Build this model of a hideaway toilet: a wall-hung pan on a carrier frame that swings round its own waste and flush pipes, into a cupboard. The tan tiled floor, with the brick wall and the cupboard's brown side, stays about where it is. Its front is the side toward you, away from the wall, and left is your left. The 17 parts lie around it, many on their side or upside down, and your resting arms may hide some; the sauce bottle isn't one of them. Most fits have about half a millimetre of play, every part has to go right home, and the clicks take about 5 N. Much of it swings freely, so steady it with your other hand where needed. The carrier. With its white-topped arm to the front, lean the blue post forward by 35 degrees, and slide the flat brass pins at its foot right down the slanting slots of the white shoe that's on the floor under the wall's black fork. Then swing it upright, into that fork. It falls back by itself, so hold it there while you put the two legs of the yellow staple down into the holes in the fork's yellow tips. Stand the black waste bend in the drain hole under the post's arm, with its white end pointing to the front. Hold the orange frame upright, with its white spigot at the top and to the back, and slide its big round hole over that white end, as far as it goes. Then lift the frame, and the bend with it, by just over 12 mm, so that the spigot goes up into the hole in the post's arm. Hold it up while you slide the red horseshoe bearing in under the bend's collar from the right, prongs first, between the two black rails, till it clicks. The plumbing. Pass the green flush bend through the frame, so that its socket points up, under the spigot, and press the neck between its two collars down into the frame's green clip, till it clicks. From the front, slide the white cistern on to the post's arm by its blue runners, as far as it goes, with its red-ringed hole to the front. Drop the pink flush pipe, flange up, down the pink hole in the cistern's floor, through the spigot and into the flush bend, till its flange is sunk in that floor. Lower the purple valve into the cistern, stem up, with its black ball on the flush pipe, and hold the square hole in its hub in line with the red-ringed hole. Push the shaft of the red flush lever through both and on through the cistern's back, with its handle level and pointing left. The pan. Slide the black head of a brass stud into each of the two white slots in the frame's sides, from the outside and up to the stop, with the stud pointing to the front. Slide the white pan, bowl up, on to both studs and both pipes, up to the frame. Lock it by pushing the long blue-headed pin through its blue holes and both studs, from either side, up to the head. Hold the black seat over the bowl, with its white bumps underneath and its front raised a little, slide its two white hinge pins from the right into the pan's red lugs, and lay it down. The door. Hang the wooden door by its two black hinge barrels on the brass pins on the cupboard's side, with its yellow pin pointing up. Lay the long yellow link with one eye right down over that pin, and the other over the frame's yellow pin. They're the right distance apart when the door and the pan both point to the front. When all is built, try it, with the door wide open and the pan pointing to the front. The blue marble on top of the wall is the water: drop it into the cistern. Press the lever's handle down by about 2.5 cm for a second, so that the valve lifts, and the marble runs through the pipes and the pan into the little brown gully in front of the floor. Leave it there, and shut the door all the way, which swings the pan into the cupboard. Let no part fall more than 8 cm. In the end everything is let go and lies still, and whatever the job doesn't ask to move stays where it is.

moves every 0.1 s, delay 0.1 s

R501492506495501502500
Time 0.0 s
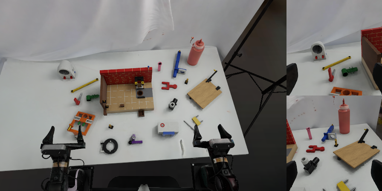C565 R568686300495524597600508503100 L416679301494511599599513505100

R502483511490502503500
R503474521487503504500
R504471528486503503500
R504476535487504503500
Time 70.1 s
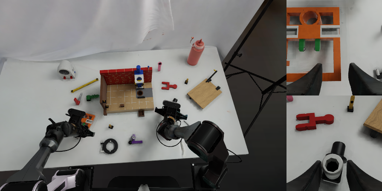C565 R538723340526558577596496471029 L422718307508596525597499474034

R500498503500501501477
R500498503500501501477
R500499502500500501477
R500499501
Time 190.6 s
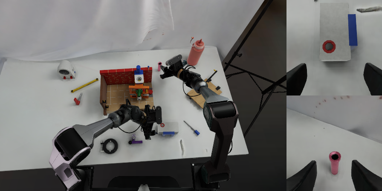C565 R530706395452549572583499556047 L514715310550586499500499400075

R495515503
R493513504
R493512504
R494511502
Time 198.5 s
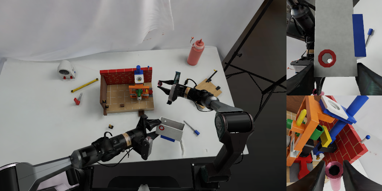C565 R519695358417528549525440576023 L513670296583537541492581442052

R503495481509498501490 L493473485513505489490
R503499490504499501490 L491474484514505489490
R503502496 L489472480515506488490
R503504498 L491477483512505490490
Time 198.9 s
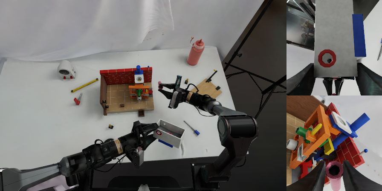C565 R519692353416522549522431569023 L510661290589521540498590456052

R502504498 L490475482513505489490
R502504497 L487472478515506487490
R501504498 L489478481512505489490
R501503499 L491483495512501490490
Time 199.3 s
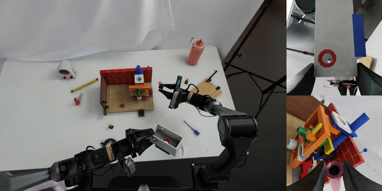C565 R520692353415522549522431569023 L506653283593506536506595468052

R501502500 L492488508513497491490
R500502500 L495498523511492494490
L498505534508488497490
L502513541505486500490
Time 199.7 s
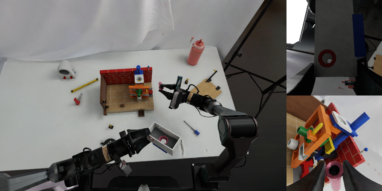C565 R520692352416522549523431569023 L504650286592495538513597480052

L502512530503490500490
L499512531503490500490
L497512535503488500490
L495516542504486501490
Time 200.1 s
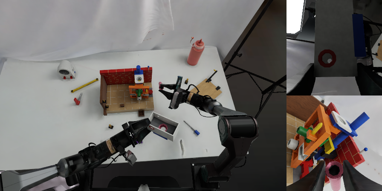C565 R520692352416522549523431569023 L504654296587496549513598484052

L496511530503489500490
L494511530503489500490
L491512534503488501490
L489516540504486502490
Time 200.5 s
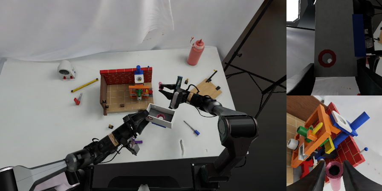C565 R520692352416522549523432569023 L503659306581498559512598487052

L492510529504490501490
L490509529504489500490
L486511532504488501490
L483514538505486502490
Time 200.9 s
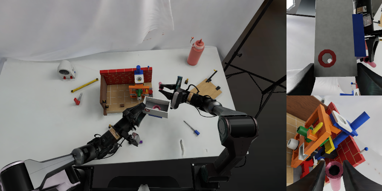C565 R520692352416522549523432569023 L499665316573500568509599490052

L487509528504489501490
L486509527504489501490
L483511530505488502490
L479514534505487503490
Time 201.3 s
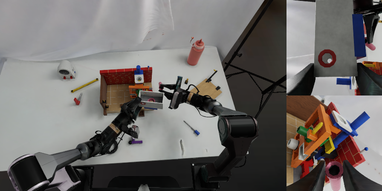C565 R520692352416522549523432569023 L495670325565501576506600493052

L484509525505490502490
L485507521505491502490
L485506520505491501490
L485506520504492502490
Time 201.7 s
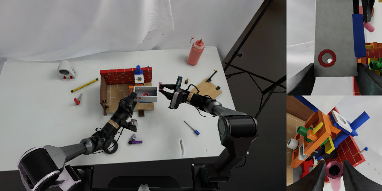C565 R520692352416522549523432569023 L489675333556502583503600496052

L486505518504492501490
L490502513504494501490
L493500512504496500490
L495499512503497500490
